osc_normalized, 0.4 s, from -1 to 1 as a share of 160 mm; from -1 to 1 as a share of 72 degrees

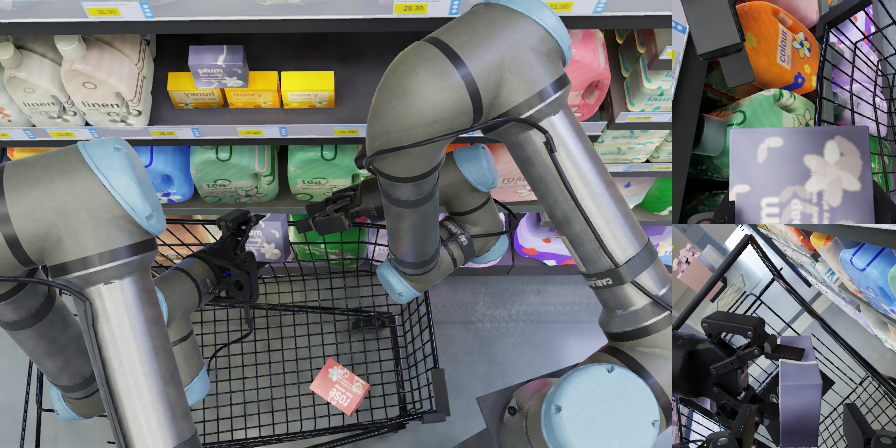R 454 -87 -246, 20 89 -42, 60 -45 -67, 61. L 462 -8 -298, 42 -66 -63, -72 18 -67, 76. Camera 0 -11 920, 34 -10 -93, -31 -95 -2

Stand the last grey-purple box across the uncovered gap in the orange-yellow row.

[0.053, 0.174, -0.102, 0.014, 0.006, 0.005, -0.41, -0.001, 0.000, -0.003, 0.000, 0.000, 0.000, 0.16]
